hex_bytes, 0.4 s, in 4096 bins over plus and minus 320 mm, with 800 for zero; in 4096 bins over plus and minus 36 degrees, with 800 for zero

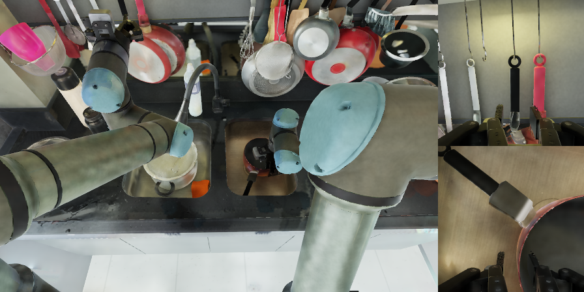R 214 850 440, 1 100 -6, -23 6 97, 32. L -274 332 632, -15 4 99, 99 6 15, 36. Camera 922, 0 83 55, 100 0 0

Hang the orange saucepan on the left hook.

8017FF81E800800800A27800800800800800800970
